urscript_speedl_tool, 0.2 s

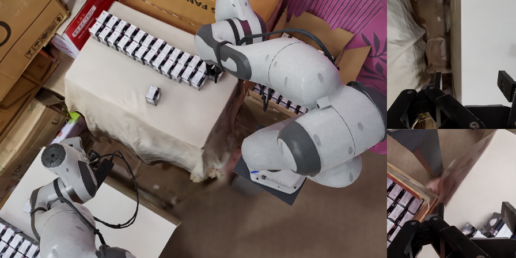R 110 1187 421, 3 93 -36, -99 -1 -11, 72. L -358 1341 127, 3 100 -5, -52 -2 -85, 72. Camera 1362, 0 98 21, 100 0 0

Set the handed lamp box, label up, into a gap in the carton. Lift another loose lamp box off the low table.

speedl(in_tool([-0.024, 0.147, 0.017, 0.17, 0.01, -0.57]), a=5) # right
rq_move(44) # right
speedl(in_tool([-0.017, 0.134, 0.064, 0.00, -0.01, 0.05]), a=5) # left
rq_move(46) # left
